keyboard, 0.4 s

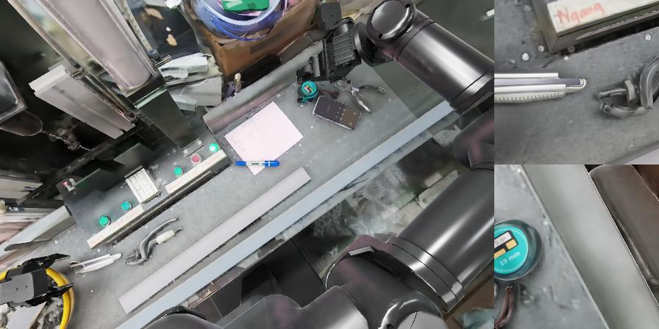R 205 656 392, -3 98 18, 99 1 10, 90. L -472 667 -150, 27 96 7, 26 0 -97, 62. Camera 758, 0 98 20, 100 0 0

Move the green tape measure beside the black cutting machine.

R> a2 f46 w6 q1 x1 L> x1
